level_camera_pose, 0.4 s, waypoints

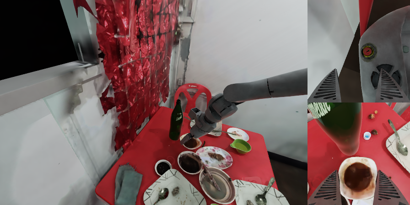R 214 585 499, -15 94 30, 90 0 43, 110. L -249 951 43, -5 98 18, 100 6 -7, 119. Base. Camera 648, 0 54 84, 100 0 0
R553646375485594530590500543110 L438738261495598518600506493119 B500500500

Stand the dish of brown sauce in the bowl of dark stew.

R553646375485594531590500543105
